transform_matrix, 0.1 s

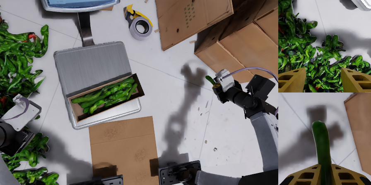R 384 -368 194, 48 -4 -88, 48 -82 30, 9. L 279 398 269, 0 1 -100, -62 -78 0, 44. Camera 314 177 851, 9 -26 -96, -9 -96 25
right matrix: 0.732 0.485 0.479 0.384 0.569 -0.822 -0.038 -0.368 0.375 0.300 -0.877 0.194; gripper: 0.009
left matrix: 0.784 -0.621 -0.001 0.279 -0.621 -0.784 0.006 0.398 -0.005 -0.004 -1.000 0.269; gripper: 0.044

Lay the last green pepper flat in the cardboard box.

right matrix: 0.715 0.478 0.510 0.386 0.587 -0.807 -0.066 -0.367 0.380 0.346 -0.858 0.213; gripper: 0.006
left matrix: 0.784 -0.621 0.000 0.279 -0.621 -0.784 0.006 0.398 -0.004 -0.005 -1.000 0.269
